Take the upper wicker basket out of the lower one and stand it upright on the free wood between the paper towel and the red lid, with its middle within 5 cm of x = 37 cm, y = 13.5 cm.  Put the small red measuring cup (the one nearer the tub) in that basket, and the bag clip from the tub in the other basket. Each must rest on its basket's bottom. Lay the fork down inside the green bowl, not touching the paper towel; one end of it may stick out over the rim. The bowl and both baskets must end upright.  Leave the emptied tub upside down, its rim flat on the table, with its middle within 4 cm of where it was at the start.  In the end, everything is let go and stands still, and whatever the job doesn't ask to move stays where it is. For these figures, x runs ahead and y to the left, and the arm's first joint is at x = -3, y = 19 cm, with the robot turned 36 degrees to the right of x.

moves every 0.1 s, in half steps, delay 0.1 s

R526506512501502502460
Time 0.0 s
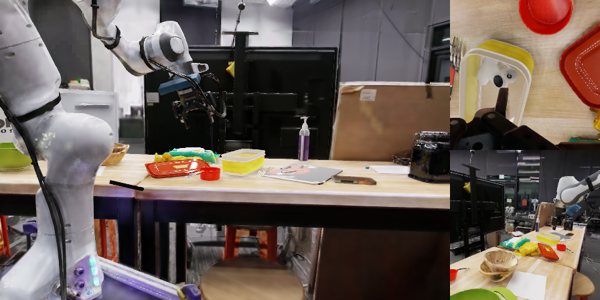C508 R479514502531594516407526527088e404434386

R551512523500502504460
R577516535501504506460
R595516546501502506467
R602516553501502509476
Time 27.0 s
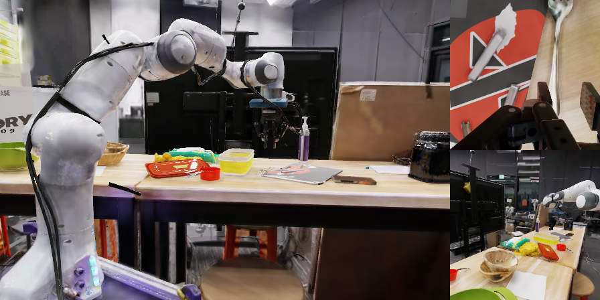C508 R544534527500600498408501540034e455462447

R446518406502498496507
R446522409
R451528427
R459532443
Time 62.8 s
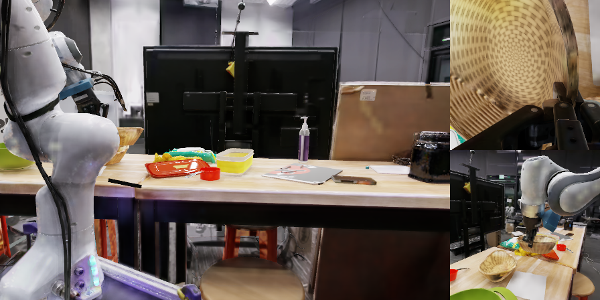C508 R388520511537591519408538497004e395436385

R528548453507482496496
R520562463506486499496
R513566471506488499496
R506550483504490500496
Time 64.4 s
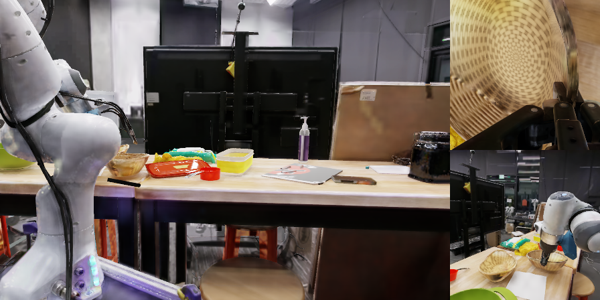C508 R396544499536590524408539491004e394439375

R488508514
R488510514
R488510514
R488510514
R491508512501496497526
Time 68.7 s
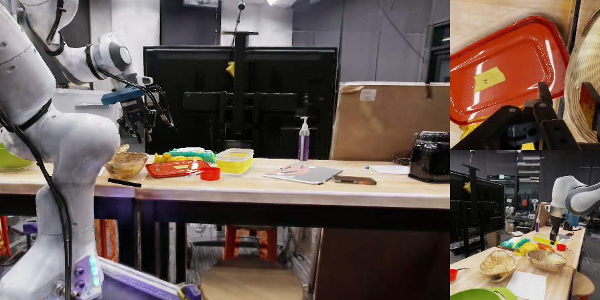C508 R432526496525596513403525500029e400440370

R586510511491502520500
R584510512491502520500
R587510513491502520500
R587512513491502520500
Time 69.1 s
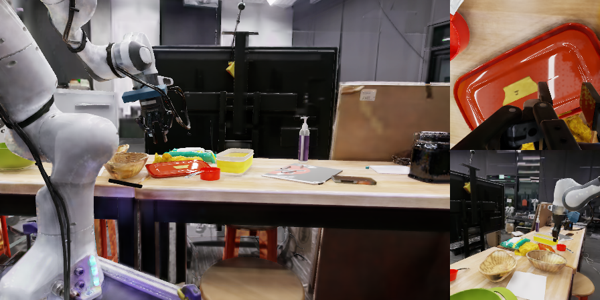C508 R446526496519598510402519503029e402437376

R588514515492502521500
R588518515492502521500
R588522515492502521500
R582526516491502520500
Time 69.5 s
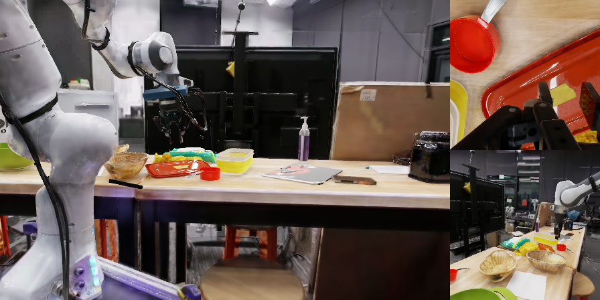C508 R459527495513599506401512506029e406435383

R573528517492502519500
R560526518494500517500
R538522517497500514500
R533520515498498513500
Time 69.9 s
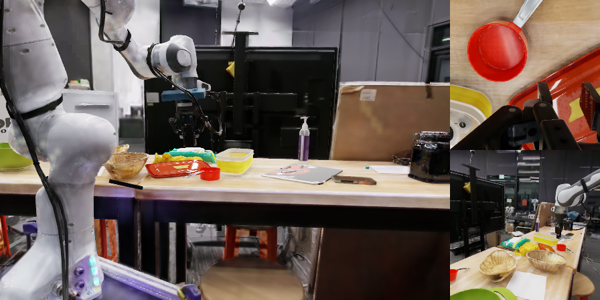C508 R470529496507600502401507508029e411433391

R526518512497498511500
R525516511499498510500
R525516511499498510500
R522518510500498512500
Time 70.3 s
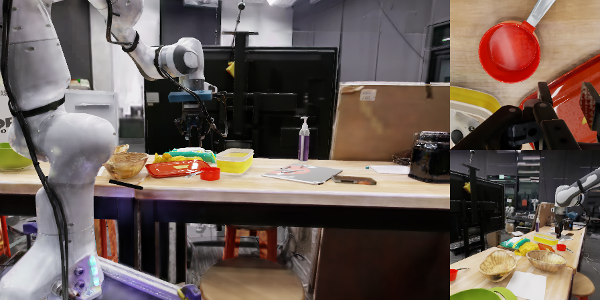C508 R474530496505600500401505509029e413433395

R522518510500498512500
R522518510499498510500
R520516509499498510500
R513516511501498509500
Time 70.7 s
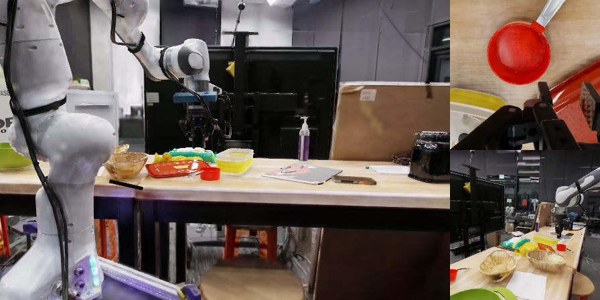C508 R478531496504600500401504510029e414433398

R509514511501498509500
R505512509502496508500
R502512508501496506500
R502510508501496506500
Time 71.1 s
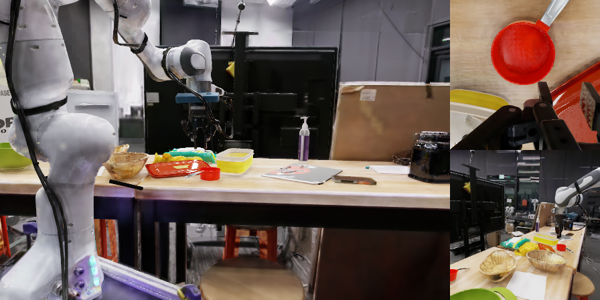C508 R479531496503600499401503510029e415433399

R502510508501496506500
R502510508501498506500
R503508505
R502504503
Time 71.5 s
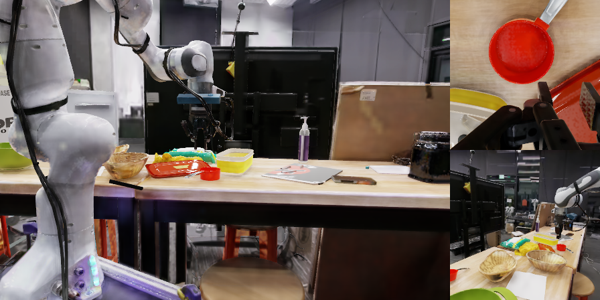C508 R479532497501600500400501509029e415433400

hold
hold
hold
hold
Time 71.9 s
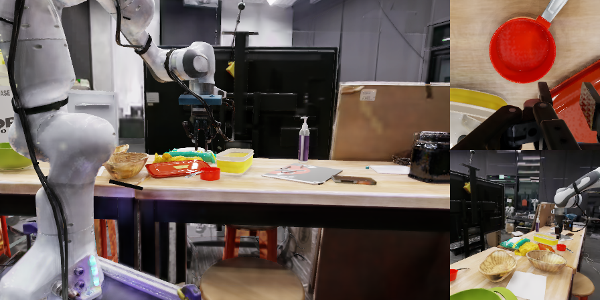C508 R479533498500600500400500509029e416433401

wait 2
R498522489
R498544480
R499566475
R502578473
R505566481
R503560486
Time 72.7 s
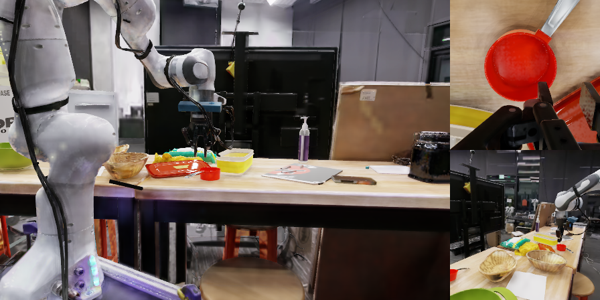C508 R479540494499600498400499509029e417433402

R503552493
R502548496
R502538496
R503534498
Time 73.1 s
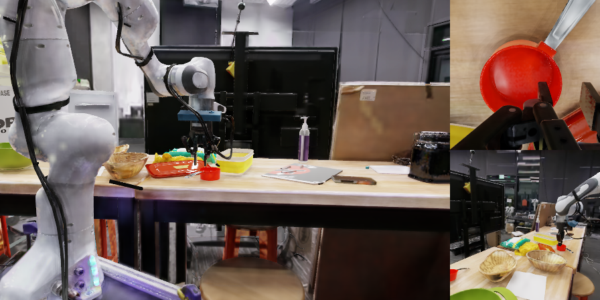C508 R479546493499600498400499509029e417433403

R504532500
R504532500
R504532500
R503532498
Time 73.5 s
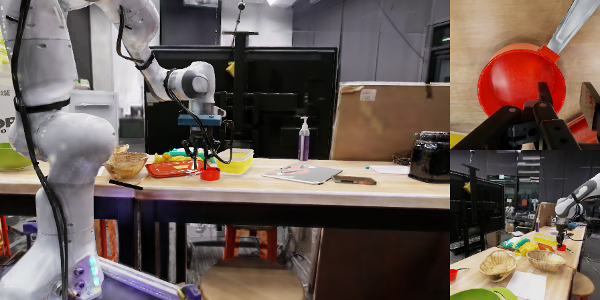C508 R479549493499600498400499509029e418433405

R502532499
R502526499
R502520499
R502514499
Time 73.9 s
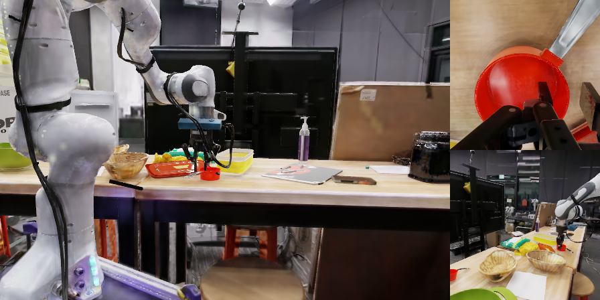C508 R479552493499600498400499509029e419433406

R502512499
R502510499
R499506498
hold
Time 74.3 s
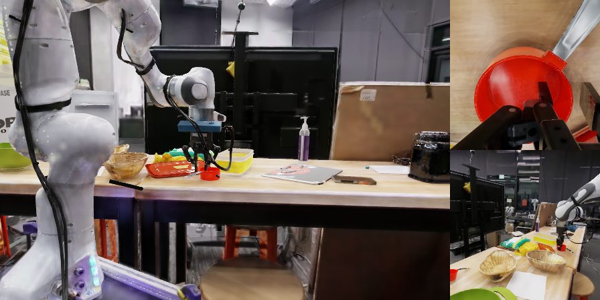C508 R479554493500600499400500509029e419433406

hold
hold
hold
hold
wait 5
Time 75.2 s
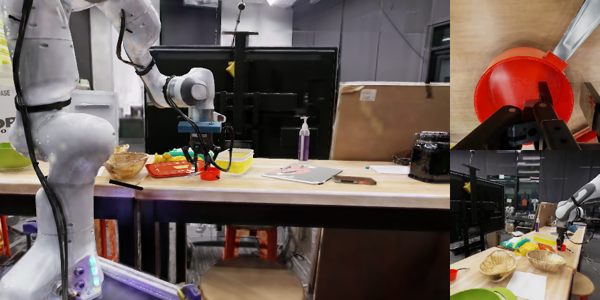C508 R479554493500600500400500509029e419433406

hold
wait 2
R499500498500500500470
R499500498500500500470
R500500500500500500474
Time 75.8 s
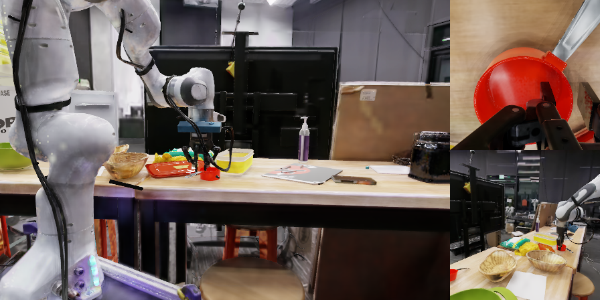C508 R479554493500600500400500509021e419433406

R500500500500500500484
R500500500500500500493
R500502500498500501495
R499504498
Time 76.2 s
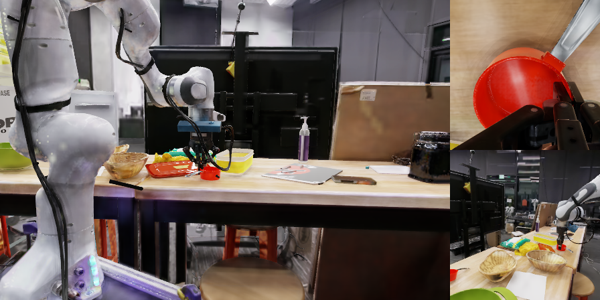C508 R479553493500600501400500509004e419433405

R499504498
R499504498
R499504498
R500504500
R500504500
R500458500
R500410500
R499370503
R499340505
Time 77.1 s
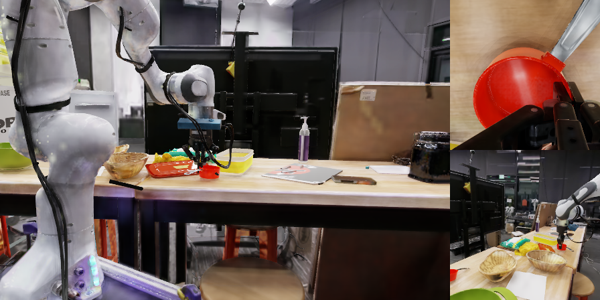C508 R478550492499600498400499509004e418433404

R485352507502494496496
R471376506502490496496
R448420506498484497496
R432452508496478498496
